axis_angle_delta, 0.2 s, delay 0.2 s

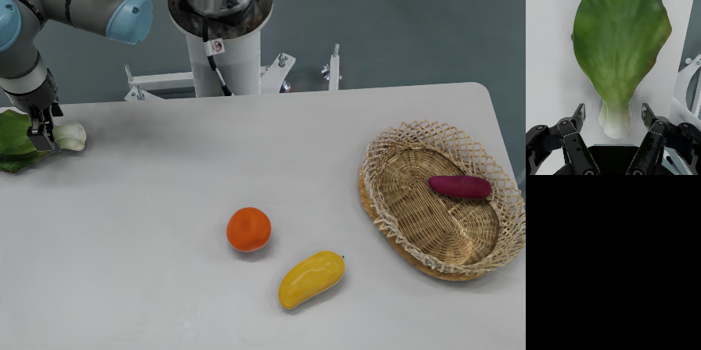R 474 -116 55, 0 0 -100, -88 -47 0, 74. Camera 855 461 973, -43 -18 -89, -39 92 0

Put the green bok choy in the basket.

position: -0.1 0.0 -2.9; rotation: 0.09 0.91 -0.41 0.2; gripper: 7.4
